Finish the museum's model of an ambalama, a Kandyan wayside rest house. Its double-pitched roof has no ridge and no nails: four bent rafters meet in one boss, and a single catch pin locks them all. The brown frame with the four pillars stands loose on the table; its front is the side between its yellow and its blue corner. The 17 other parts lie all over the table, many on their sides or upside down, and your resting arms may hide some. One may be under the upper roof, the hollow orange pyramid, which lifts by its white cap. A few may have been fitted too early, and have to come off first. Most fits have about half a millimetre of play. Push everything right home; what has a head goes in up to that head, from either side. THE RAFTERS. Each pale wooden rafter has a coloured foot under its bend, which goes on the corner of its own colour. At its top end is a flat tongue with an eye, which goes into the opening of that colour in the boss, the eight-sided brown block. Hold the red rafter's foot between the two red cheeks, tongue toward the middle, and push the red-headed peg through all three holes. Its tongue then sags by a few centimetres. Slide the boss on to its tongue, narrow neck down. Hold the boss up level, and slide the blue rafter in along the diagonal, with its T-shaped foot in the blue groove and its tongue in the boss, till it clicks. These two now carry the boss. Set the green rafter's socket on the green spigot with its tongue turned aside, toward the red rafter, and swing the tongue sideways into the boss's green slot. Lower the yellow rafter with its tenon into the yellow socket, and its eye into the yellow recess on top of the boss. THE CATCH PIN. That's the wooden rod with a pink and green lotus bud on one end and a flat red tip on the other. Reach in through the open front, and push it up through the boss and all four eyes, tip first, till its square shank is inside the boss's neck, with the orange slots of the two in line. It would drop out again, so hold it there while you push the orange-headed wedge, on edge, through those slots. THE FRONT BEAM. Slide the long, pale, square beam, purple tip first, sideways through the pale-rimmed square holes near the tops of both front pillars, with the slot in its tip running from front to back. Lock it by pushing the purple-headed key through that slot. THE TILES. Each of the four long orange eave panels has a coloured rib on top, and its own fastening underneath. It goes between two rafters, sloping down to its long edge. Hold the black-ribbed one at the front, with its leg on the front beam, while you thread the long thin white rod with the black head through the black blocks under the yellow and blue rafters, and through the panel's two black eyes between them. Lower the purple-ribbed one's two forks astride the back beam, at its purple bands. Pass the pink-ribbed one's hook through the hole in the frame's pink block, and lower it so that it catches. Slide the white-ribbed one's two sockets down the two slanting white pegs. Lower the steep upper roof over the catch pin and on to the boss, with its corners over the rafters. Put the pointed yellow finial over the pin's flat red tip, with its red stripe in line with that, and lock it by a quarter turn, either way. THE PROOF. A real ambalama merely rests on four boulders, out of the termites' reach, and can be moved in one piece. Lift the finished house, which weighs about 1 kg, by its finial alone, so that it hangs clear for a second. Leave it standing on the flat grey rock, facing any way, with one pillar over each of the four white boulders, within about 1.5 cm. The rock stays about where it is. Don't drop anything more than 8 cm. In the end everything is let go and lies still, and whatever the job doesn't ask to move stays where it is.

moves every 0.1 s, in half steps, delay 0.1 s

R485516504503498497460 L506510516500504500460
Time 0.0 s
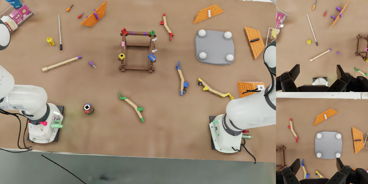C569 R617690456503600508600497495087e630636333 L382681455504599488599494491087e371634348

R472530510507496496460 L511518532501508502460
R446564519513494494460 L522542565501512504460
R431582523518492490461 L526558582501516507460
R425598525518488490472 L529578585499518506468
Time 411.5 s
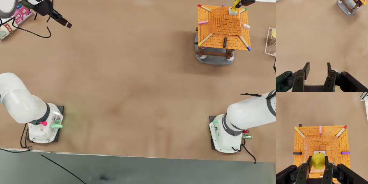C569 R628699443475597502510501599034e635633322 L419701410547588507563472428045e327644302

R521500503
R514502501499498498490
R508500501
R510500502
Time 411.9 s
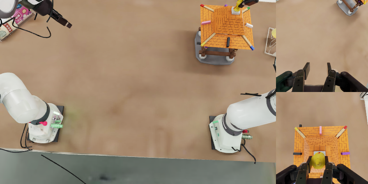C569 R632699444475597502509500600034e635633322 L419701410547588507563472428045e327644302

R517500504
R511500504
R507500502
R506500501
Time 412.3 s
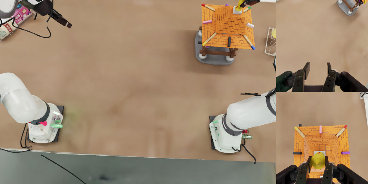C569 R634700444476597502509500600034e635633323 L419701410547588507563472428045e327644302

R507500499
hold
hold
hold
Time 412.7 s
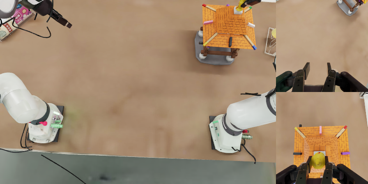C569 R635700444476597502509500600034e635633323 L419701410547588507563472428045e327644302

hold
hold
hold
hold
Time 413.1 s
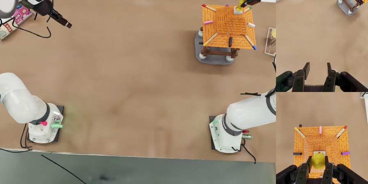C569 R635700444476597502509501600034e635633324 L419701410547588507563472428045e327644302

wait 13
R499506498
R497514497500498500490
R497518497
R499516498
R500512500
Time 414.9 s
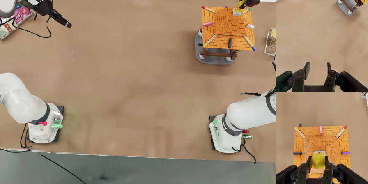C569 R634702444476597501508501600034e635633324 L419701410547588507563472428045e327644302

R500510500
R500512500
R500514497
R500512497
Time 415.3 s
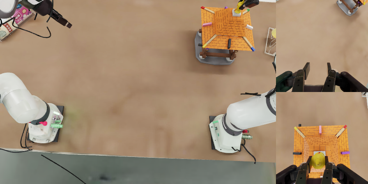C569 R635704444476597501508501600034e635633324 L419701410547588507563472428045e327644302

R497506497
R497506497
R497506497
R497506497
R497506497
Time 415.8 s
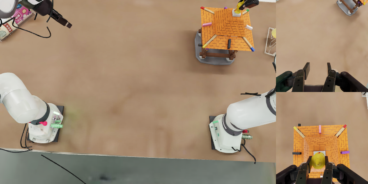C569 R635704444476597501508501600034e635633324 L419701410547588507563472428045e327644302

R497506497
R499506498
R500504500
R500504500
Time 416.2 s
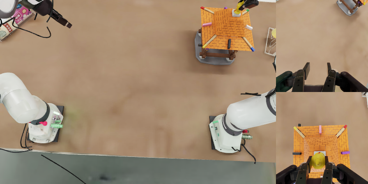C569 R634704444476597501508501600034e635633323 L419701410547588507563472428045e327644302

R500504500
R500504500
R500504500
R500504500
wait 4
R502500499500500500520
R502500499500500500520
R500500500500500500520
R500500500500500500513
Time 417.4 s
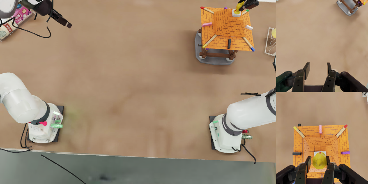C569 R634705444476597501508501600045e635633323 L419701410547588507563472428045e327644302

hold
hold
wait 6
R503488500
R506476501
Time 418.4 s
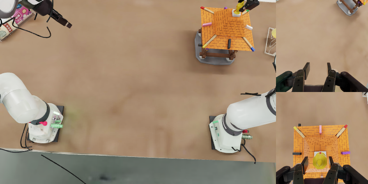C569 R634705444476597501508501600054e635633323 L419701410547588507563472428045e327644302

R509464498
R510462497
R512458498
R514452499
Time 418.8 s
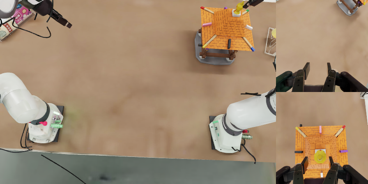C569 R636698444476597502508500600054e635633323 L419701410547588507563472428045e327644302

R516452500
R513456500
R506478501
R501496502
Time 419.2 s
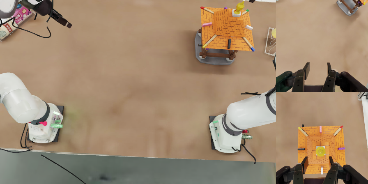C569 R639688443476597502508500600054e636633325 L419701410547588507563472428045e327644302

R501506502
hold
hold
hold
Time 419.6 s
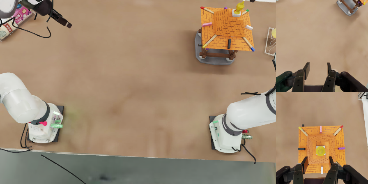C569 R639688443476597501508501600054e636634325 L419701410547588507563472428045e327644302

hold
hold
hold
hold
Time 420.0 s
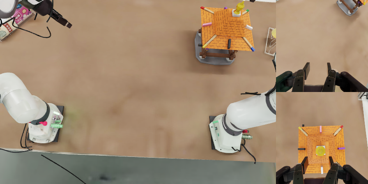C569 R639688443476597501508501600054e636634325 L419701410547588507563472428045e327644302

hold
hold
hold
hold
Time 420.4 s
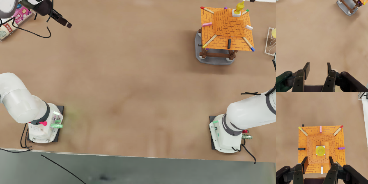C569 R639688443476597501508501600054e636634325 L419701410547588507563472428045e327644302

hold
hold
hold
hold
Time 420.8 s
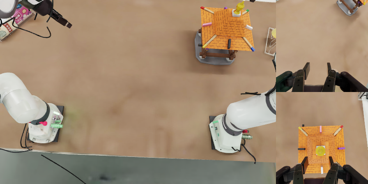C569 R639688443476597501508501600054e636634325 L419701410547588507563472428045e327644302

done
